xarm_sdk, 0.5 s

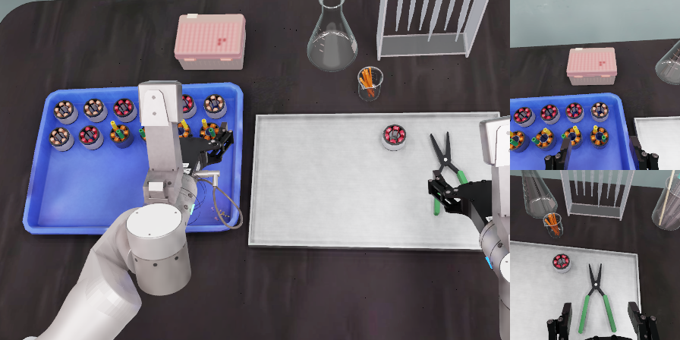R 443 -192 104, 76 10 -64, 13 -99 0, 71. L 514 180 106, 84 -1 -54, -1 -100 0, 72. Camera 125 -18 857, 39 13 -91, 5 -99 -12
right.set_servo_cartesian([442.9, -191.9, 103.8, -179.8, -50.1, 7.1])
right.set_gripper_position(837)
left.set_servo_cartesian([514.4, 180.1, 106.4, -179.9, -57.2, -0.5])
left.set_gripper_position(843)

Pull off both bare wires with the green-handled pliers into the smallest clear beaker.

finish()
